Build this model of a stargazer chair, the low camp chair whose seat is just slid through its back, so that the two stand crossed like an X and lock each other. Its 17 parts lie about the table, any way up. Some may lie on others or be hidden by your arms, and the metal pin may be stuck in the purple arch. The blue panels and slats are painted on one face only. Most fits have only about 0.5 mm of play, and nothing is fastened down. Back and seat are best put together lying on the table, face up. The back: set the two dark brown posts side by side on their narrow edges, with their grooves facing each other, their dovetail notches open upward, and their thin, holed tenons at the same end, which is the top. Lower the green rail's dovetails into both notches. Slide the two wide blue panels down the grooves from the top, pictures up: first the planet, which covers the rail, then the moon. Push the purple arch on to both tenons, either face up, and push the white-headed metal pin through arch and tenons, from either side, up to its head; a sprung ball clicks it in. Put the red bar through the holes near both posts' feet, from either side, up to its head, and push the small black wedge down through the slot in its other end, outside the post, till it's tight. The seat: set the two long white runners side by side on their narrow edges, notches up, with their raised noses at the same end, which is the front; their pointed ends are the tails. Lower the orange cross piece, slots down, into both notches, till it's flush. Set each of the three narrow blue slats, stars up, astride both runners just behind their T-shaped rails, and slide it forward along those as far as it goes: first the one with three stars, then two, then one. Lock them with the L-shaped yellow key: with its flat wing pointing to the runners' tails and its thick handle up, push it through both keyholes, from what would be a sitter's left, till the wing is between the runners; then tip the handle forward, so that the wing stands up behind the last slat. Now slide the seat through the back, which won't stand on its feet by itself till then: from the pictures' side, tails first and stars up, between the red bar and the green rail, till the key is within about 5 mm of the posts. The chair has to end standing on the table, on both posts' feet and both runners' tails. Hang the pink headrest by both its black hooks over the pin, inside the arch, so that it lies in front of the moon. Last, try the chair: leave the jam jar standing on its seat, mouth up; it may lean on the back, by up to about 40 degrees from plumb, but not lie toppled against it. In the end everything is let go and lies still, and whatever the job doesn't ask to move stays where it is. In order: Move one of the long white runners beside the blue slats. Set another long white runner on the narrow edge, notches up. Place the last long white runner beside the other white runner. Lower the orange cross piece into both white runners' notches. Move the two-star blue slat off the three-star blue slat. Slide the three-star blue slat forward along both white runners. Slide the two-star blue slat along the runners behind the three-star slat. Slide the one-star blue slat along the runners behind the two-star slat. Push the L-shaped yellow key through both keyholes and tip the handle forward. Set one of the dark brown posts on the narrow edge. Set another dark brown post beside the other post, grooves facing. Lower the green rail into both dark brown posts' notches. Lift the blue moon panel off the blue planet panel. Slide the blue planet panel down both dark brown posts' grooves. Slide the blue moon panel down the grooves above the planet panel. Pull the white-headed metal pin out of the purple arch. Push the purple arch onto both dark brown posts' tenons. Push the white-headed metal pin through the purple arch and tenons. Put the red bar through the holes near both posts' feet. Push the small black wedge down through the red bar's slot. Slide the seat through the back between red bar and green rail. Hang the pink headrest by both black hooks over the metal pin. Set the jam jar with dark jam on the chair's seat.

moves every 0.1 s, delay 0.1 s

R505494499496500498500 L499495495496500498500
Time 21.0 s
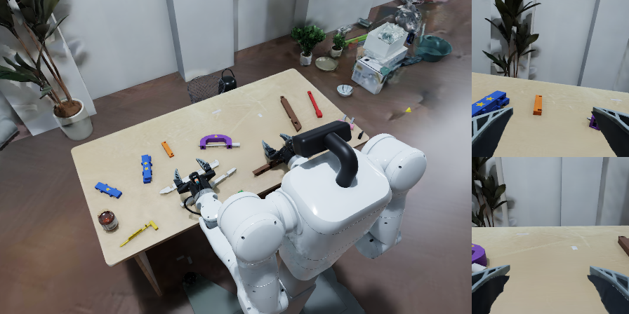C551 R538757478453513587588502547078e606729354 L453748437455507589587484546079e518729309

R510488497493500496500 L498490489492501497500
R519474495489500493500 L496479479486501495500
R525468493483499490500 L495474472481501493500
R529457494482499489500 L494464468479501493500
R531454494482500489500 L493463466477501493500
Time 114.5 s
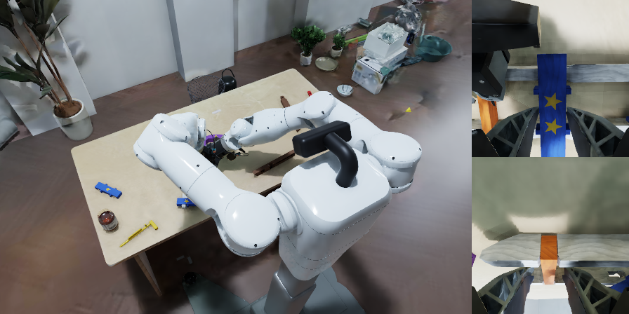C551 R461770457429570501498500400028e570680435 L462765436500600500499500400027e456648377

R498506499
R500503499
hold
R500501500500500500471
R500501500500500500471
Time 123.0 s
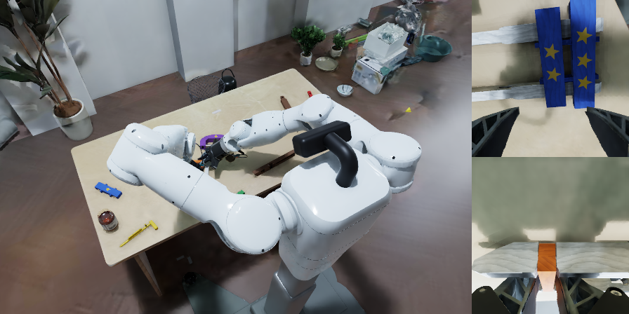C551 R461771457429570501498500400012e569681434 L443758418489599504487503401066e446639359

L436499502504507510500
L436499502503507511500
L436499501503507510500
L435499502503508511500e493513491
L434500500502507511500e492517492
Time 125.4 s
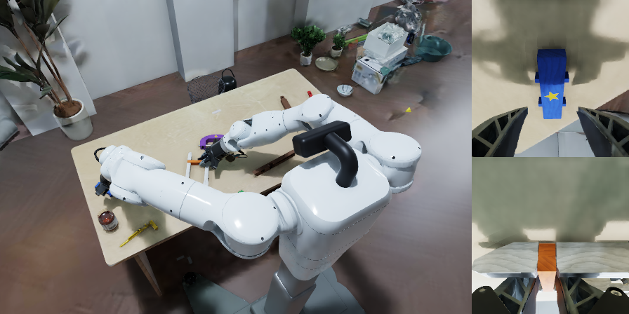C551 R461771457429570501498500400012e569681434 L376767422455587521458500409049e443660359

L499509501
L499509501
L499508500
L499508500
L499508501
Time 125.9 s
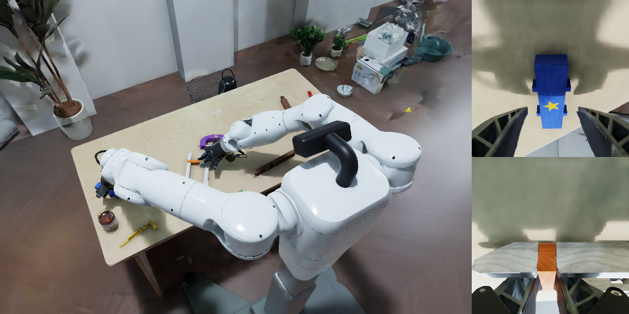C551 R461771457429570501498500400012e569681434 L375770422455587521458500409049e443664361

L500507501
L500504500500500500460
L501501500500500500460
L500500500500500500466
L500500500500500500474
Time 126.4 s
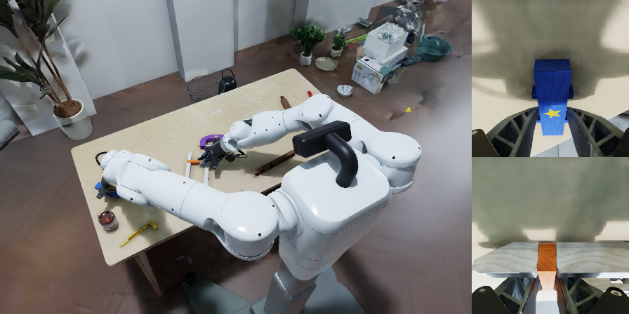C551 R461771457429570501498500400012e569681434 L375772423455587521458500409026e444665361

L500500500500500500474
L500500500500500500474
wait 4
L501490500499503499490
L502481500497505499490
L507470501494512498490
L513466502490520497490
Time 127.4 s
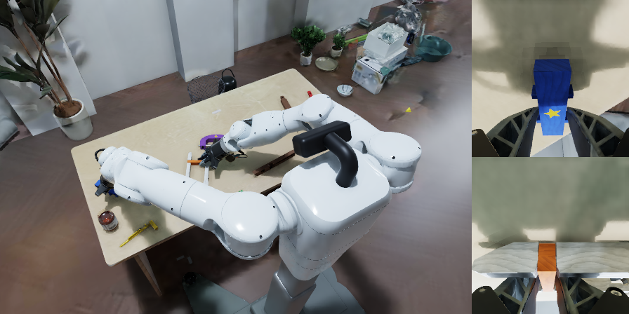C551 R461771457429570501498500400012e569681434 L377766422459589520449496414027e443660361

L519466505489525496490
L525470505489527495490
L532477506490529494490e500480494
L535482507490530494490e501484496
L538489508492529493490
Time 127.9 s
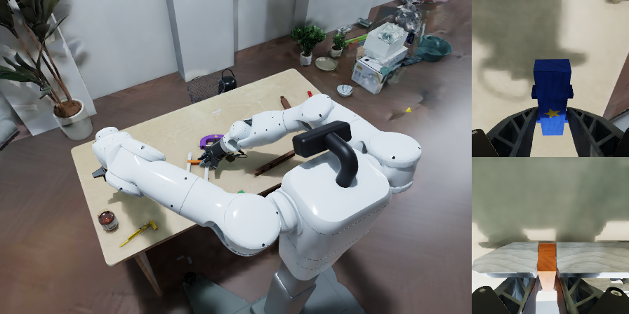C551 R461771457429570501498500400012e569681434 L392754424478596517412488454027e444648360

L539493509493530494490
L539497506494530494490
L539498506495531494490
L539499506496531493490
L540500507497531493490
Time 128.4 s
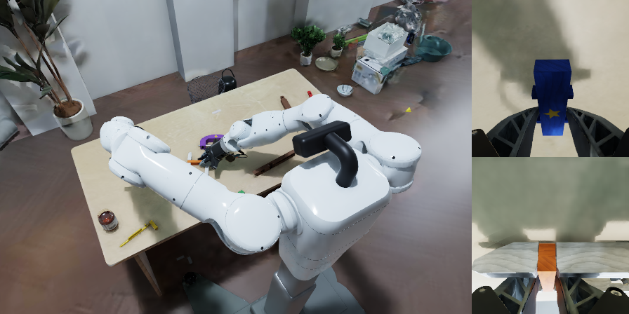C551 R461771457429570501498500400012e569681434 L413752428500599513401498510026e447644363

L538500506498531493490
L539500506499531493490e503502506
L538500506501530493490e501505504
L541500508503530490490
L540502506504531491490
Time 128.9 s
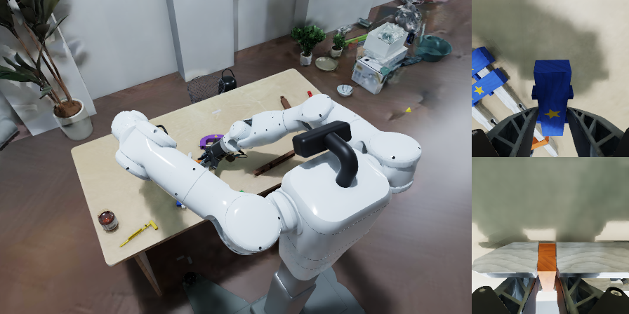C551 R461771457429570501498500400012e569681434 L433751431520598508423511563026e450645368

L539503506505530491490
L539506506506530490490
L538509506507530491490
L535514505507527491490
L533517505508526490490e502527508
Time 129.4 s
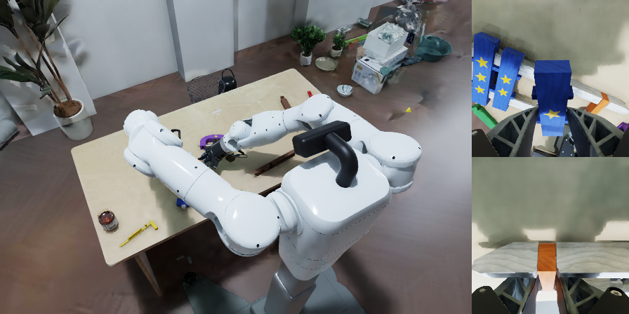C551 R461771457429570501498500400012e569681434 L453754434540592503470510595026e452651373

L525520503508522492490e502529507
L521520503508518492490
L512520502505512495490
L505521500502506497490
L501513500
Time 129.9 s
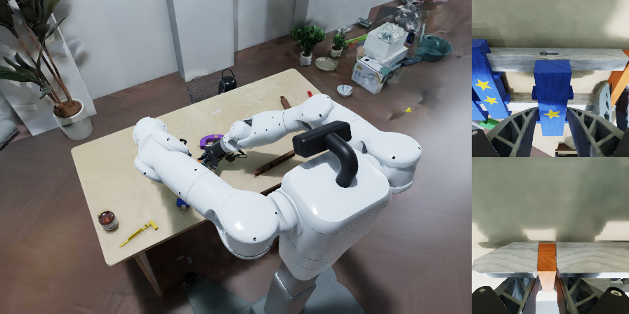C551 R461771457429570501498500400012e569681434 L462764436550587500500501600026e454662376

L501505500
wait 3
L500500501
L500501501
L500503500
L500503500
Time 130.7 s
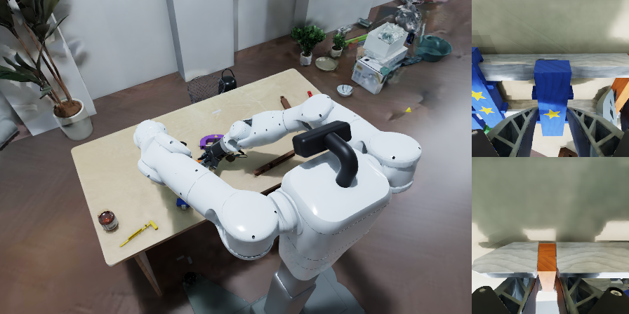C551 R461771457429570501498500400012e569681434 L462766436550586499500501600026e455665377

L499503500
L500503500
L500504500
L500504501
L500504500
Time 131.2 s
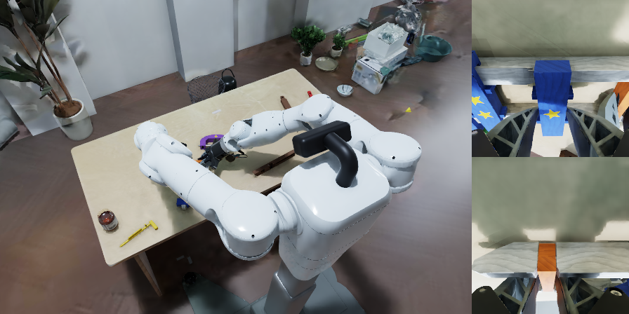C551 R461771457429570501498500400012e569681434 L462767436550586499500501600026e455666378

L500504500
L500504500
L500504500
L500503500
hold
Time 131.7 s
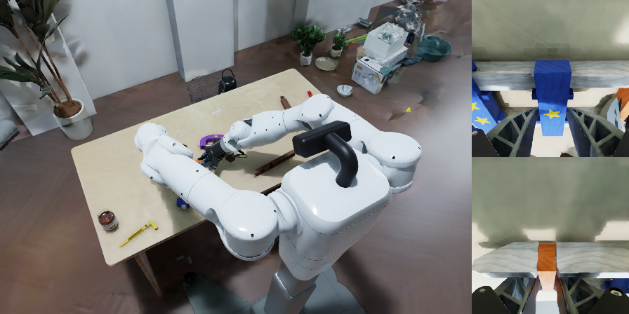C551 R461771457429570501498500400012e569681434 L462769436550586499500501600026e456668378

L500500500
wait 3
L500500499500500500508
L500500498
L500500497
L500500496
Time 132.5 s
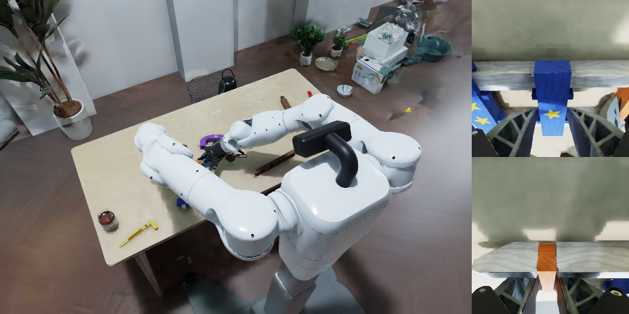C551 R461771457429570501498500400012e569681434 L462768436550586500500500600027e455667378

L499501496
L499501496
L499501495
L499500495
L499500495
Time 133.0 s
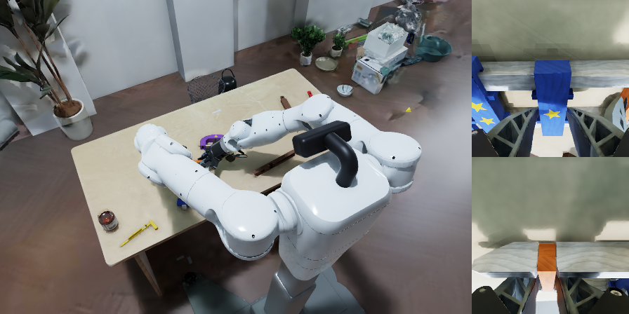C551 R461771457429570501498500400012e569681434 L462769434551586500500500600027e454666377

L499500496
L499501496
L499501496
L499500494
L499500492
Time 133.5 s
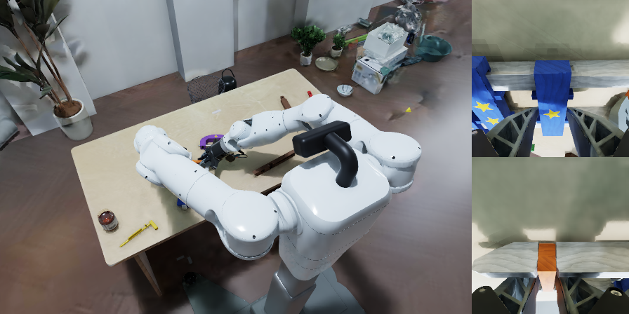C551 R461771457429570501498500400012e569681434 L462769432551586500500500600027e453664376

L499500493
L499500493
L499500492
L499500493
L499500493
